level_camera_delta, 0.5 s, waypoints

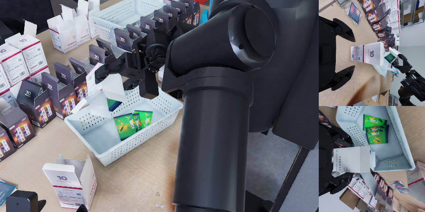R -173 599 768, -67 71 21, -73 -58 -36, 85. L -240 682 402, 11 47 87, 99 0 -12, 92. Camera 770, 0 67 75, 100 0 0

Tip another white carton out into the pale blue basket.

R479470482556488504494 L500501500501500501500
